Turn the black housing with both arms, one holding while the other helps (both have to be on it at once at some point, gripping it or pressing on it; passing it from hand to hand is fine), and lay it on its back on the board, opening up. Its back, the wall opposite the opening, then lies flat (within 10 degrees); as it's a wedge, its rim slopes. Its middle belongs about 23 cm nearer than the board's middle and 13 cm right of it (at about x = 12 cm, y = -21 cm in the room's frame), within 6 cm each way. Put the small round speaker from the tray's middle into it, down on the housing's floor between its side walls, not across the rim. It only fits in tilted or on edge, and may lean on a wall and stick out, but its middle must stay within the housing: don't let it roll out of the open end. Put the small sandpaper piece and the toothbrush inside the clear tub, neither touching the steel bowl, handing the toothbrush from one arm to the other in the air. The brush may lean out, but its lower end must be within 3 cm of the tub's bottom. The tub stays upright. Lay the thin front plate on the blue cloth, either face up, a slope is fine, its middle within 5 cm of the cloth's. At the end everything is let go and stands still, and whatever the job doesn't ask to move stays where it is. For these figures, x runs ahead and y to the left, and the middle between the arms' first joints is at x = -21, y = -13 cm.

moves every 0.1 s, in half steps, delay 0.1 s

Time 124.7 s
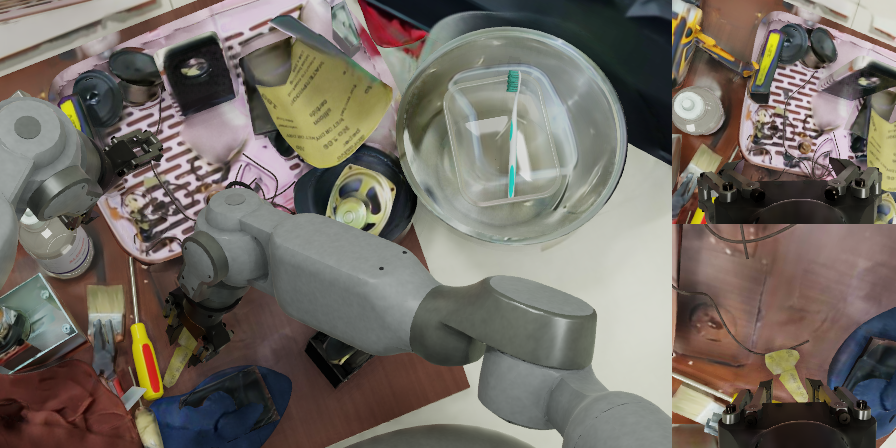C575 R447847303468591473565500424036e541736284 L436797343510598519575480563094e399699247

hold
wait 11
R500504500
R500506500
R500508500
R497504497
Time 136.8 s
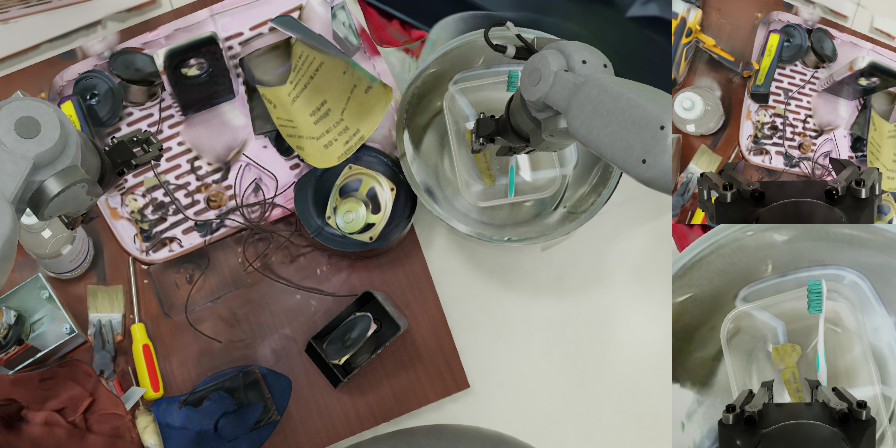C575 R546845374483598510598518497033e593707307 L436797343510598519575480563094e399699247

R498498501
R498458501
R498418501
R498392508
R501394502
R508398488
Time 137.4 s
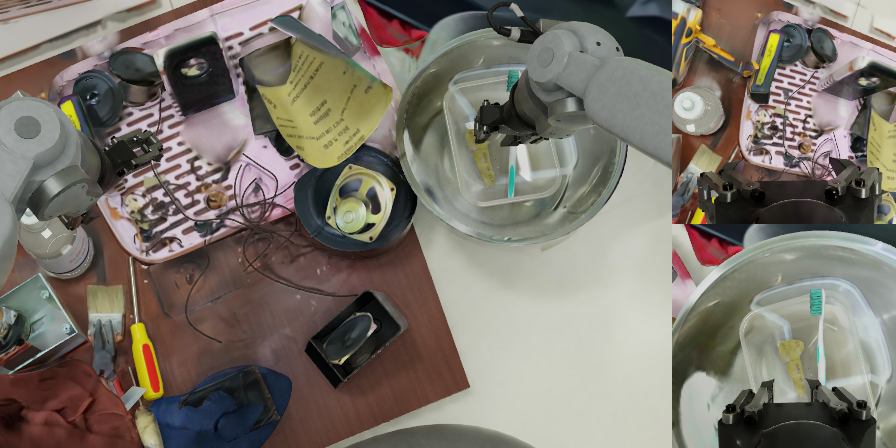C575 R546830373483598510598517497033e602700306 L436797343510598519575480563094e399699247

R511400476
R516406465
R519410457
R512444474
R504478495
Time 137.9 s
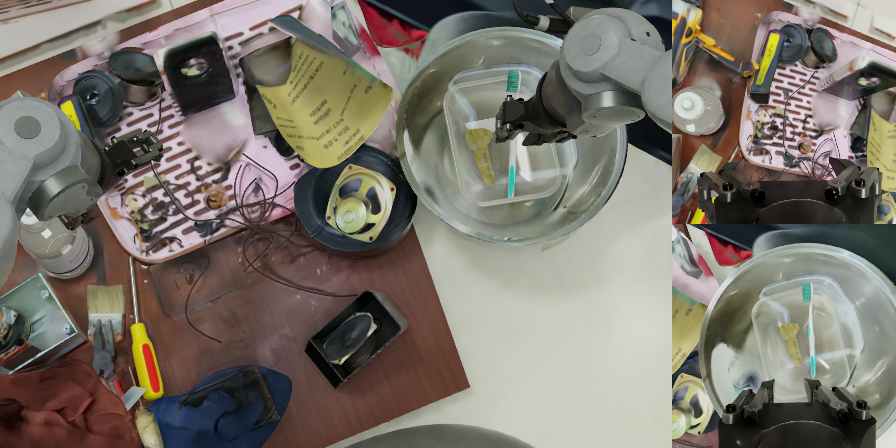C575 R549809365483598510598518497033e617688301 L436797343510598519575480563094e399699247

R499494504
R501496504
R501496504
R499496504
R499496504
R499496504
R499496504
R499496504
R499496504
hold
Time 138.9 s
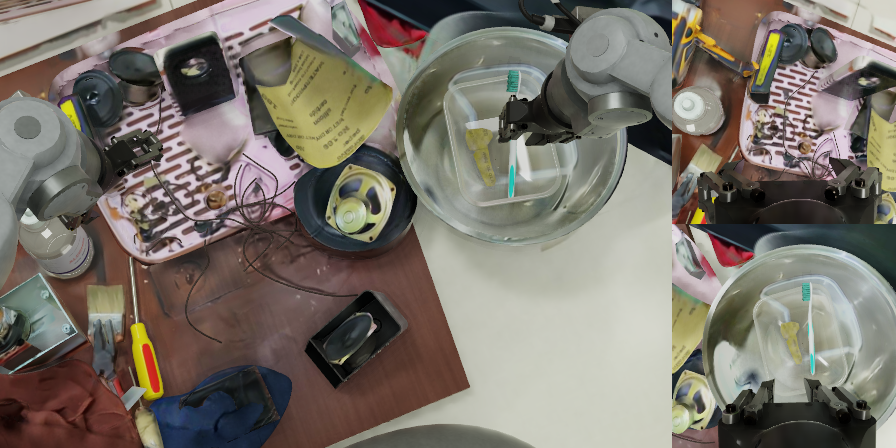C575 R550807364482598510598518497033e618687300 L436797343510598519575480563094e399699247

hold
hold
hold
hold
hold
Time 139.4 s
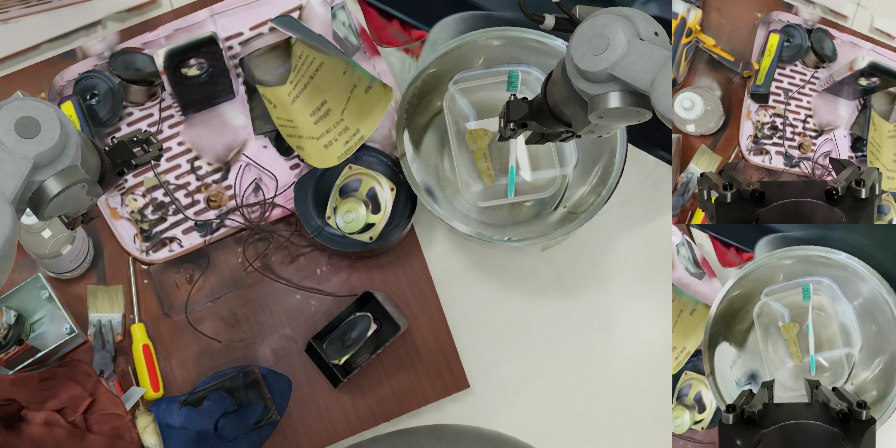C575 R550807364482598510598518497033e618687300 L436797343510598519575480563094e399699247

hold
hold
hold
hold
hold
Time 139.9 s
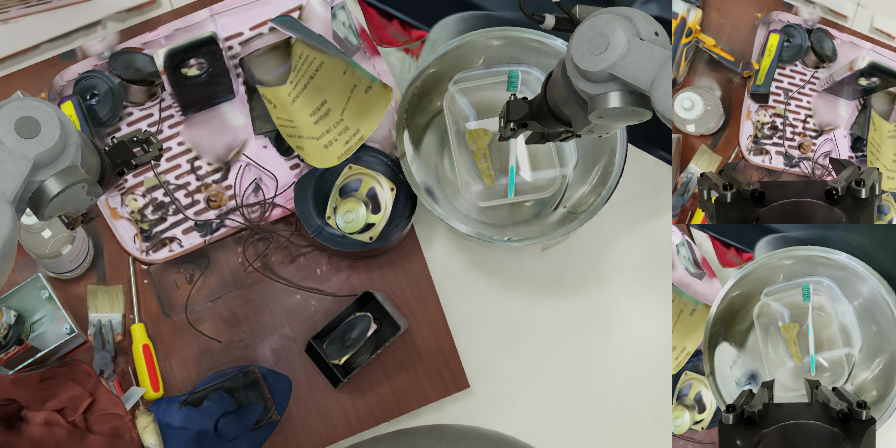C575 R550807365482598510598518497033e618687300 L436797343510598519575480563094e399699247

hold
hold
hold
hold
hold
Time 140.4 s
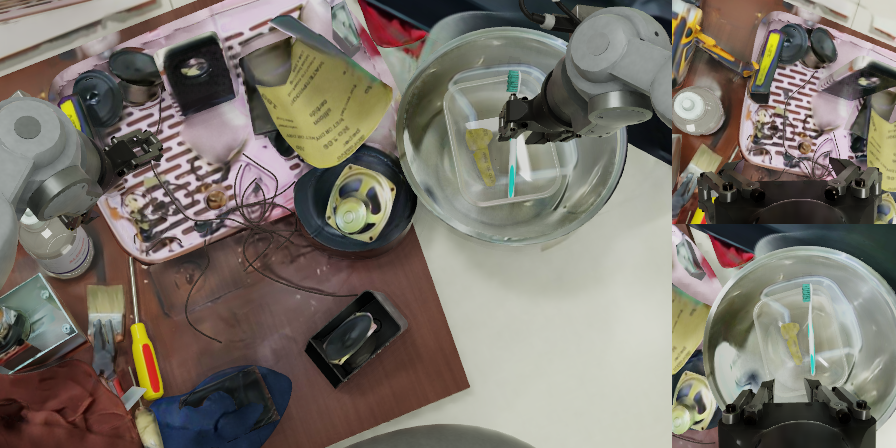C575 R550807365482598510598518497033e618687300 L436797343510598519575480563094e399699247

done
